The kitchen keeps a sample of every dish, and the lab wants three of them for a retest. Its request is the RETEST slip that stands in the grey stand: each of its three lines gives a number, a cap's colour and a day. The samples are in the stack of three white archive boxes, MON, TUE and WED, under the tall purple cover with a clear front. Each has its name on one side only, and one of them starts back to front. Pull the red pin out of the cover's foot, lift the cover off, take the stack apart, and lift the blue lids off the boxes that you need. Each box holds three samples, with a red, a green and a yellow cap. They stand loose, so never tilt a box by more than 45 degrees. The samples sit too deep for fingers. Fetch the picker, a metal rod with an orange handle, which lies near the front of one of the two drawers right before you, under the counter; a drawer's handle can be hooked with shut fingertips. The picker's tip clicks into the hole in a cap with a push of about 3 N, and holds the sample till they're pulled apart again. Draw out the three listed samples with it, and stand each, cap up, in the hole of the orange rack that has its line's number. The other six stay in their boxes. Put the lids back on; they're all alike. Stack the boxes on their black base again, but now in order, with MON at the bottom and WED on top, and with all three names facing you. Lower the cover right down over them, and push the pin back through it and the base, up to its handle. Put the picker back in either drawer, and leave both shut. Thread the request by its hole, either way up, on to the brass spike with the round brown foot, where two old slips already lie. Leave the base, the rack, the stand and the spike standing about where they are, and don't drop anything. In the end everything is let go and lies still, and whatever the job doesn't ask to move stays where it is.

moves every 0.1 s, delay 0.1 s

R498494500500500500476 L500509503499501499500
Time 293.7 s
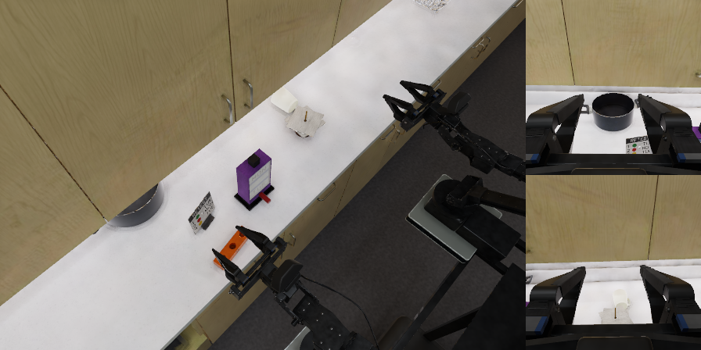C559 R588698439433492574574498567065 L479699331426495567567501574065

R496489500500500500476 L500519505498502499500
R489497497499499500487 L500539511497505497500
R484506495498499500500 L500554515495507496500
R480516493496499501500 L499562517494508496500
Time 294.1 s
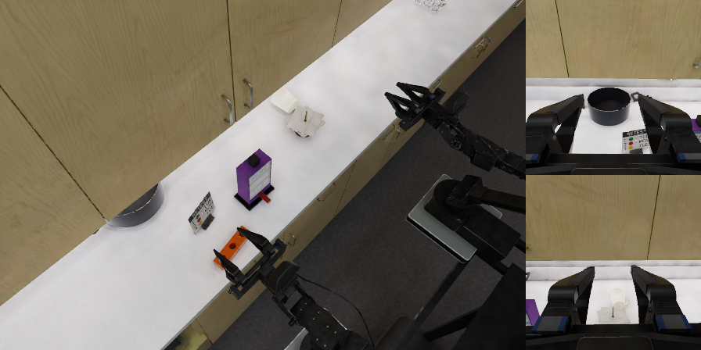C559 R585698438432494573574493567042 L479711335429500571571501571065

R480522492494500502500 L500561517494508496500
R476533491494501500500 L501557515495508496500
R472540489494501498500 L501552513496507496500
R465548485495500496500 L500548512496506497500
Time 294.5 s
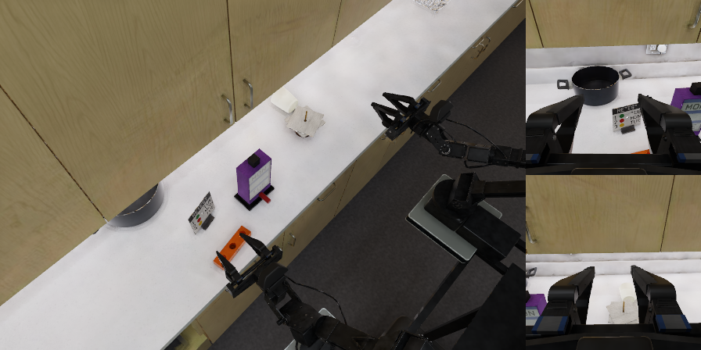C559 R576709434432499573573498568042 L479732341437509577578501563065

R462552484495500495500 L501547512496506497500
R460553483495500496500 L501546511496506497500
R460552483496500496500 L500545511497506497500
R457549482496500497500 L499544512497506498500
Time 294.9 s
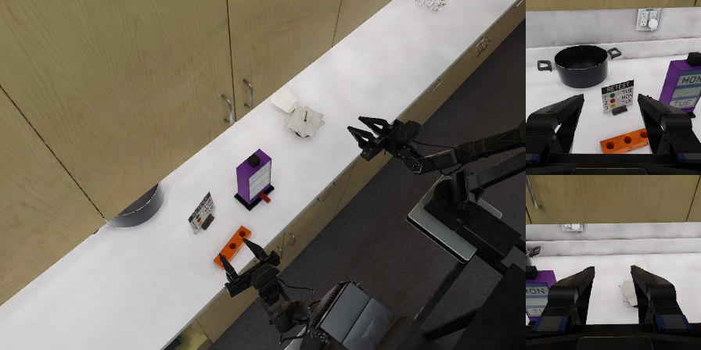C559 R562730429432510573573497568042 L480750345445517581583499556065

R456550482496499497500 L498543513497506498500
R453552481495499497500 L498535511498505499500
R452554480495499498500 L498527509499503499500
R450555479495499498500 L498514505
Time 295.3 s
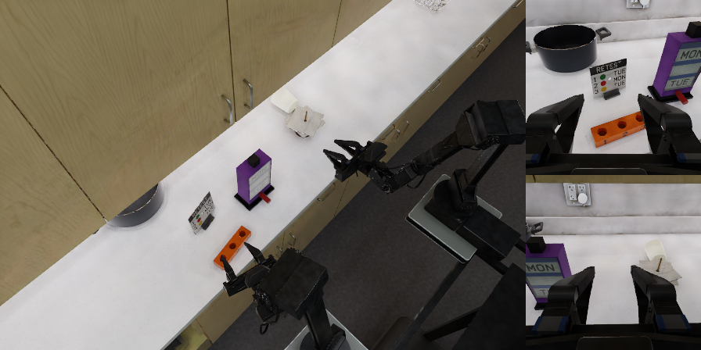C559 R547751423433519572573496569042 L480765349451522584586498551065

R449556478494499497500 L499504503
R449556478494500497500 L500498502
R448556477493499498500 L500496501
R447556477493499498500 L500495502
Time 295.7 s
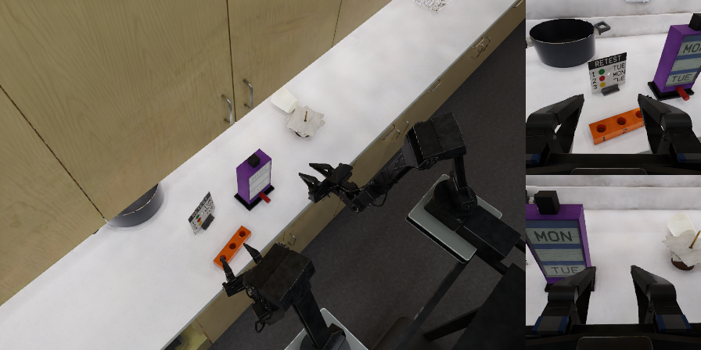C559 R530775416435528570572495569042 L480767350451523584586497551065

R447556477493499498500 L500495501
R449552478493499498500 L500496501
R450548478494499498500 L500496501
R462535483496499500500 L500496501
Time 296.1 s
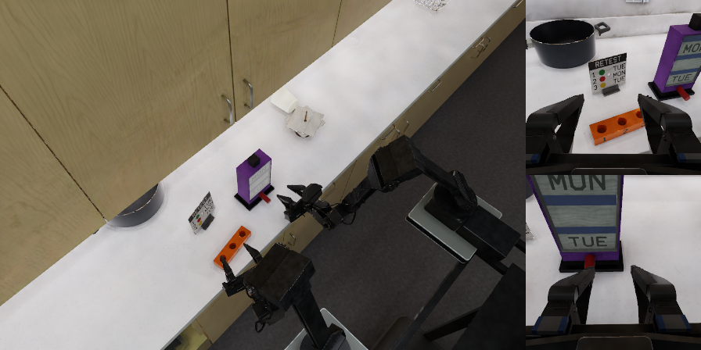C559 R514798409437538567572496569042 L480766350451522584586498551065

R473524488497499501500 L500497501
R483506493498500502500
R488494495499500503500
R490487496499500504500
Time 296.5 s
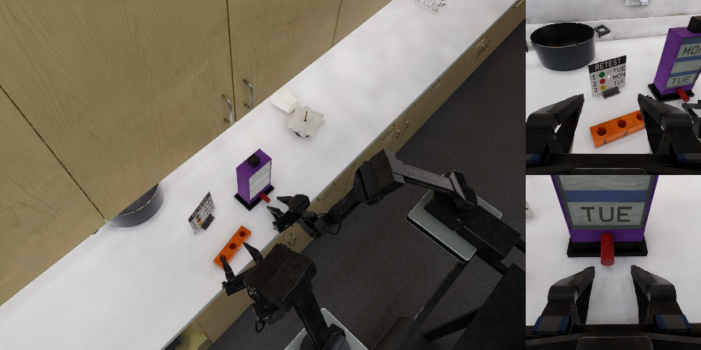C559 R509808407438541567572496569042 L480766350451521584586498551065

R492485496500499503500
R492486496500499503500
R492486496500499503500
R492486496499499504500
R493486498499500503500
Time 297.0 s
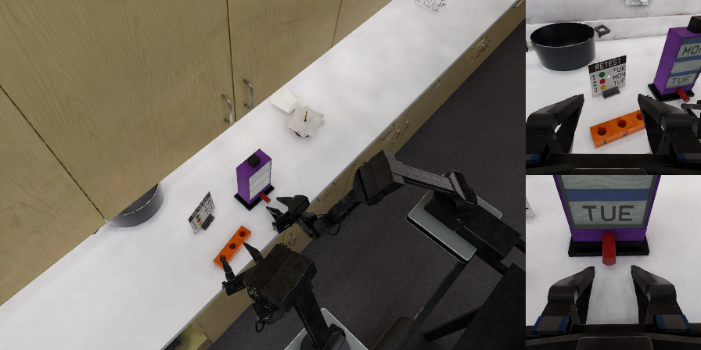C559 R508807407437541566571497570042 L480766350451521584586498551065

R494489499
R497494500
R499497500
hold
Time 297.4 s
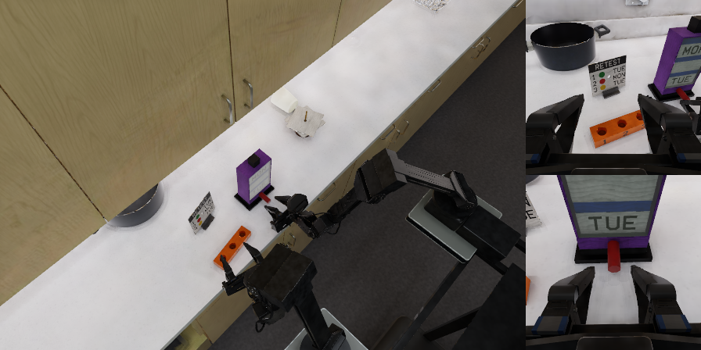C559 R507804406436540566572498570042 L480766350451521584586498551065

hold
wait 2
R497501504
R494503509
R491504513501501501500
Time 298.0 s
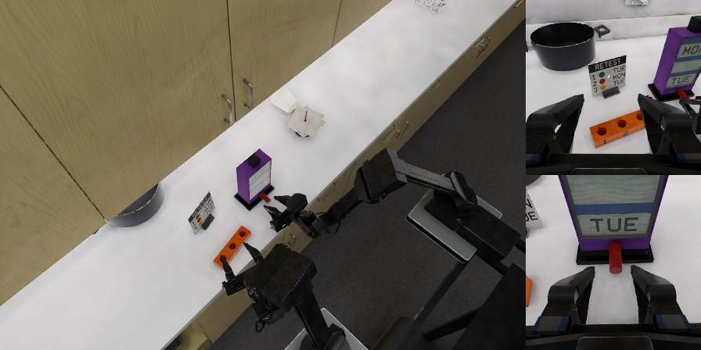C559 R505804406436540565571499570042 L480766350451521584586498551065

R491508518
R494513519
R497515517
R500513511
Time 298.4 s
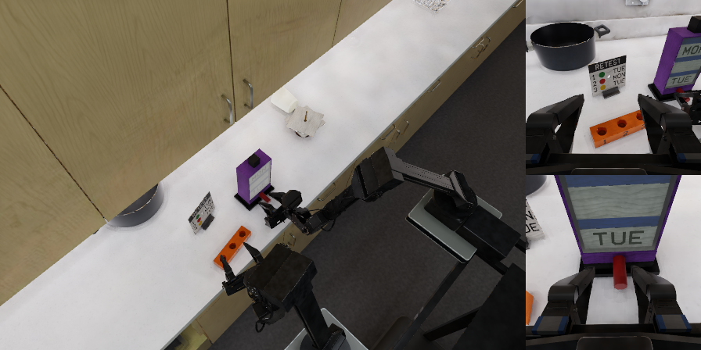C559 R501804410435538566572500570042 L480766350451521584586498551065

R502512508
R504511506
R505511505
R505510506
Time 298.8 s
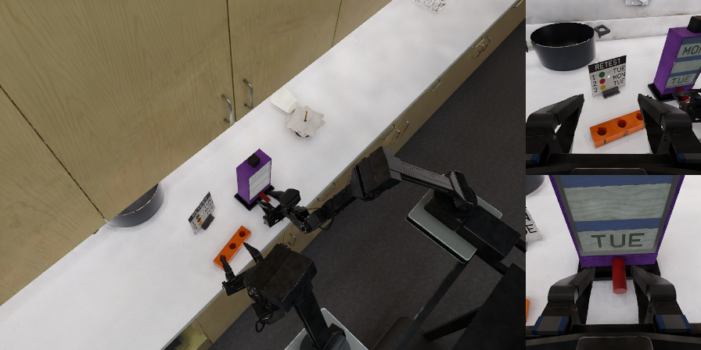C559 R501804411435538566572500570042 L480766350451521584586498551065

R505510506
R504508505
R502505503
R501502501
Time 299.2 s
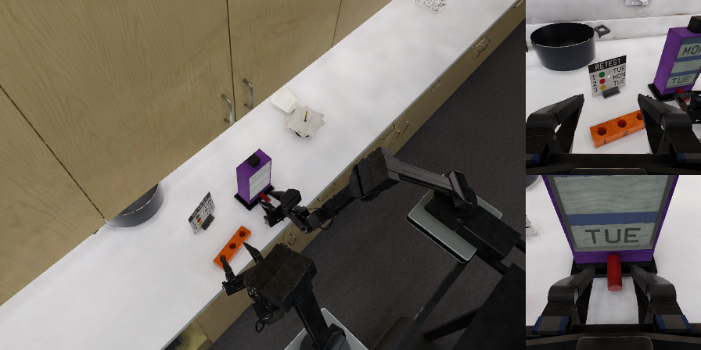C559 R502806412436539567572499569042 L480766350451521584586498551065

hold
hold
R500500500500500500464
R500500499500500499464
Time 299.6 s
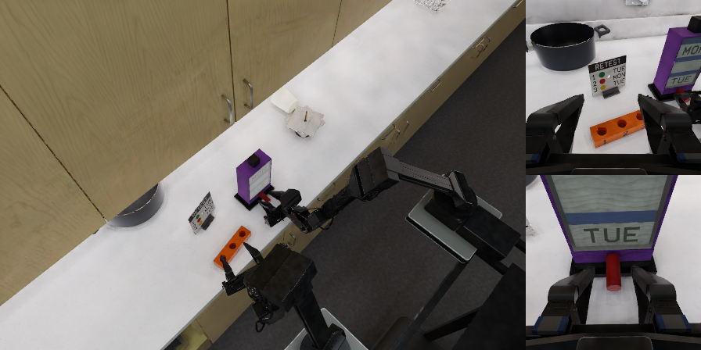C559 R502806412436539567572499569029 L480766350451521584586498551065

R500500499500500499478
R500500500500500500493
R500500500500500500493
R500500500500500500493
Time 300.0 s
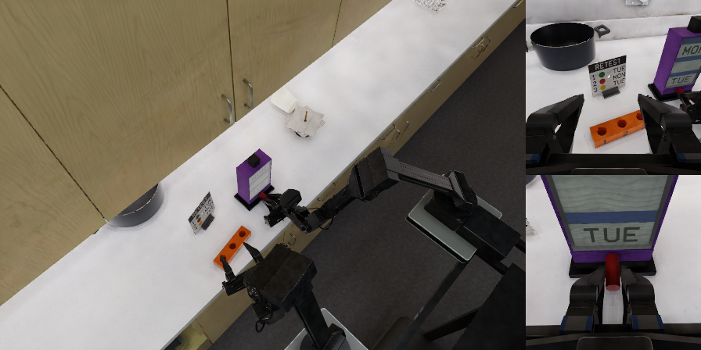C559 R502807412437539567572498569015 L480766350451521584586498551065

R501501498
R503502495
R505502495
R507502493
R509502492
R509501491
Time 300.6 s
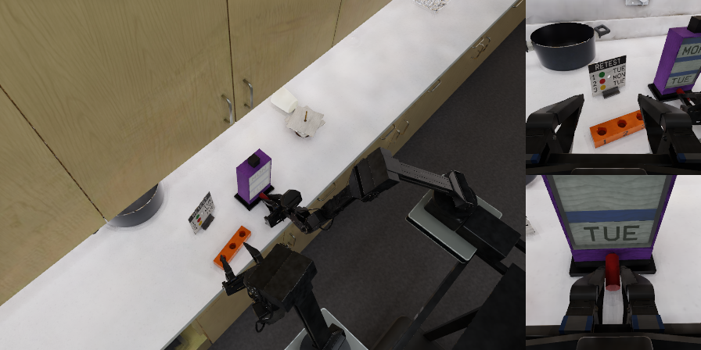C559 R503807411437538567572498569015 L480766350451521584586498551065

R508501490
R509501491
R507501492
R505500492
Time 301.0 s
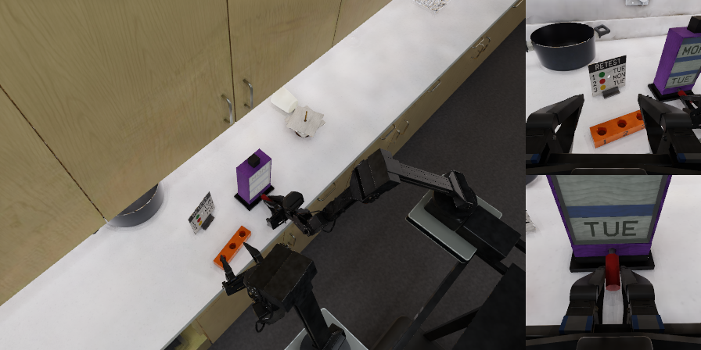C559 R504807410436538567572498569015 L480766350451521584586498551065

R504500494
R504500495
R503500494
R503500494
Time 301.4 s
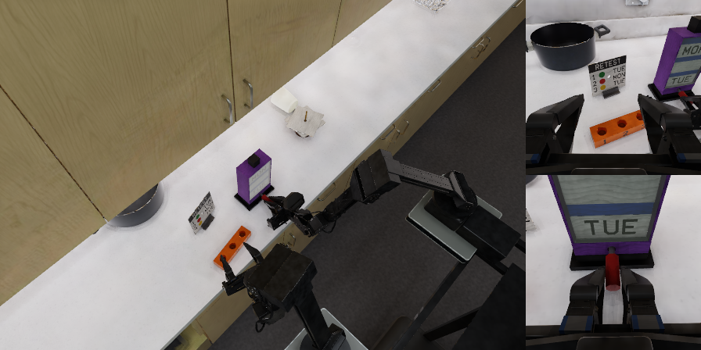C559 R505807410437538567572498569015 L480766350451521584586498551065

R503501496
R502500497
R501500498
hold
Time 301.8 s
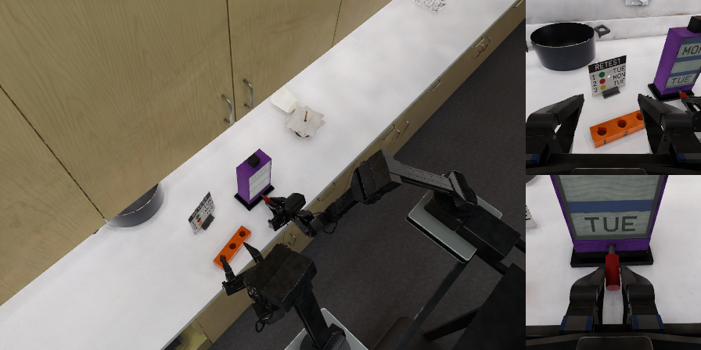C559 R505807409437538567572498569015 L480766350451521584586498551065

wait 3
R503500497
R505500494
R508500491
R510500489
